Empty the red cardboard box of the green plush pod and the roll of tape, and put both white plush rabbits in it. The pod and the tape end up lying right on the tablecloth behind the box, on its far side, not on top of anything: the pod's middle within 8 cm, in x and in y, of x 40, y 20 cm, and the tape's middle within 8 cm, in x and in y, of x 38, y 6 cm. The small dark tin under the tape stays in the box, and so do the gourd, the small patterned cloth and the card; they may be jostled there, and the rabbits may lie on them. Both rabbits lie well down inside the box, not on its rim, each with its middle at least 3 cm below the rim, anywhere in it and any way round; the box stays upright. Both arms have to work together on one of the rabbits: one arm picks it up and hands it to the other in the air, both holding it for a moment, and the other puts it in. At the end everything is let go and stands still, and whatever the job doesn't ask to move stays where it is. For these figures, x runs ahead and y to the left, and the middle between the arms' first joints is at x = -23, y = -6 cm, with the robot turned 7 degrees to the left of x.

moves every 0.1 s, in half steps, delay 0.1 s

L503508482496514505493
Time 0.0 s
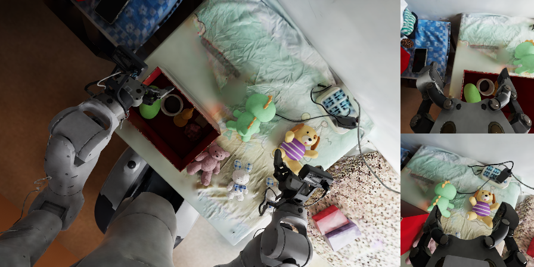C601 R573656205530558575593501462121e519650094 L472651266554559560576498435121e397646169

L506516465492530510493
L504522455491540515487
L504526450491544520491
L504528450492546521487
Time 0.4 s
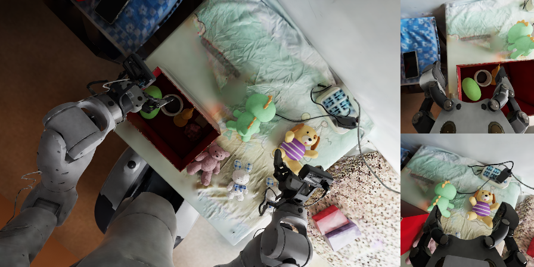C601 R573656205530558575593501462121e519650094 L474656256561568540555499417108e391644174

L507528448494548520491e448478564
L507530448497548521487e442470572
L505534447498550523491
L505530456498542520489
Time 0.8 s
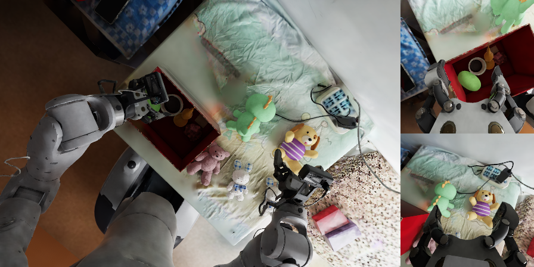C601 R573656205530558575593501462121e519650094 L476662244560579515523502403093e383640185

L505524466499534517493e472468560
L504516473500524512495e466464559
L499514484501518509500
L501508490499510506500
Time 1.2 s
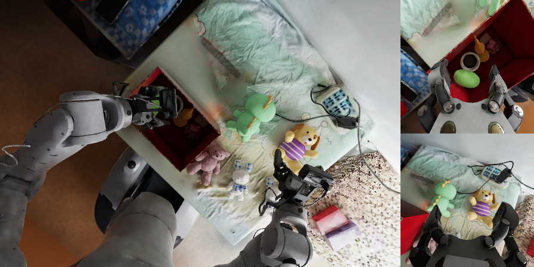C601 R573656205530558575593501462121e519650094 L476666238555584504504503400086e379635194

Le494490513
Le494492509
hold
hold
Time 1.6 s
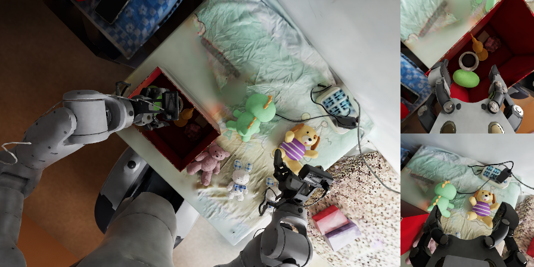C601 R573656205530558575593501462121e519650094 L476666238554584503502502400086e378634196

hold
L506536501
L508572502498500504500
L508592495494502506500e504504500
L510590494496502505500e506502501
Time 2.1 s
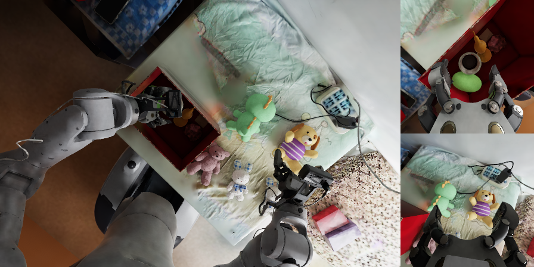C601 R573656205530558575593501462121e519650094 L478677238553585502502501400086e379635195

L506574498
L510558496
L508540497498500501500
L506530498
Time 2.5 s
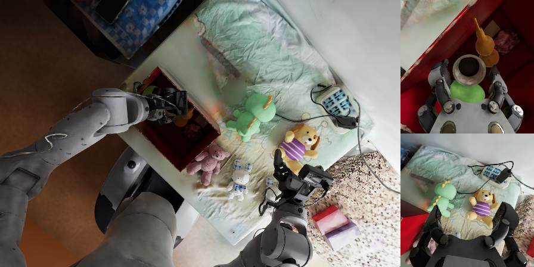C601 R573656205530558575593501462121e519650094 L480690238551586501502500400086e381636195

L504514500498500501460
L503508498498500501460
L503502501500500500460
L502502499500500500460
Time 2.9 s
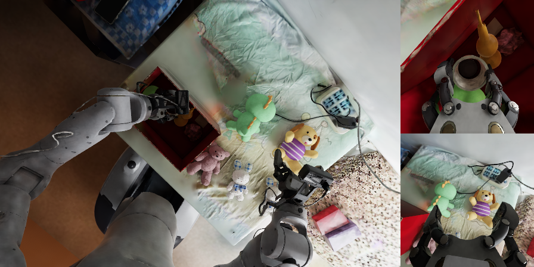C601 R573656205530558575593501462121e519650094 L480691238551586501502500400065e382637195

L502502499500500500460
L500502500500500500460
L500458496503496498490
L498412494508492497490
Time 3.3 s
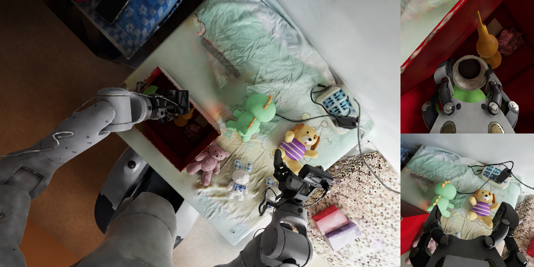C601 R573656205530558575593501462121e519650094 L480689238551586502503500400065e382636195

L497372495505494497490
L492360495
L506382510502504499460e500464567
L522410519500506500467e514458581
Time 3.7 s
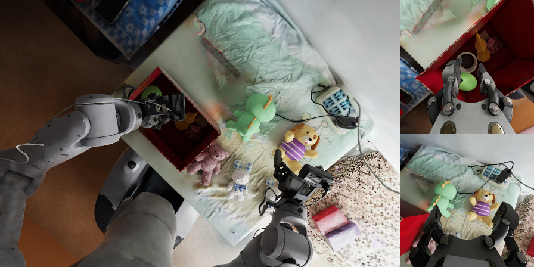C601 R573656205530558575593501462121e519650094 L480664237552586503505500400022e380633200

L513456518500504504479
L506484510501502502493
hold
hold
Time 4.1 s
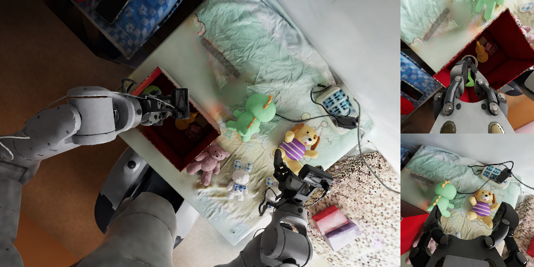C601 R573656205530558575593501462121e519650094 L482659239550586502503500400000e381630207

hold
L491516496500492500540
L481534496500486500540
L479540492498486501540e457482492
L480532494498488501540e459474502
